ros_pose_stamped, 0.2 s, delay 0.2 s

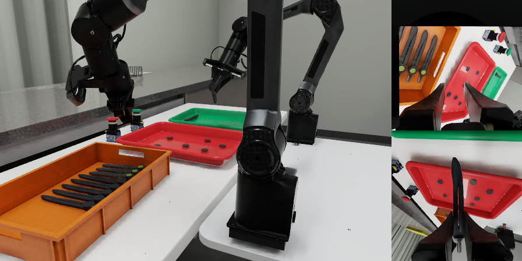R 258 -184 161, 25 55 -80, -96 2 -28, 12. L 333 179 146, 18 -53 -83, 46 -70 55, 31. Camera -89 745 293, 39 -88 -27, -91 -41 0
right_pose: {position: {x: 0.2575, y: -0.1840, z: 0.1614}, orientation: {x: -0.692, y: 0.649, z: 0.102, w: 0.300}}
right_gripper: {position: 0.0123}
left_pose: {position: {x: 0.3332, y: 0.1789, z: 0.1456}, orientation: {x: 0.922, y: 0.255, z: 0.018, w: 0.292}}
left_gripper: {position: 0.0313}

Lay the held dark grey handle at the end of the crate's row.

right_pose: {position: {x: 0.2750, y: -0.1341, z: 0.1937}, orientation: {x: -0.672, y: 0.595, z: 0.144, w: 0.417}}
right_gripper: {position: 0.0055}
left_pose: {position: {x: 0.3226, y: 0.1171, z: 0.1606}, orientation: {x: 0.874, y: 0.294, z: -0.084, w: 0.378}}
left_gripper: {position: 0.0323}
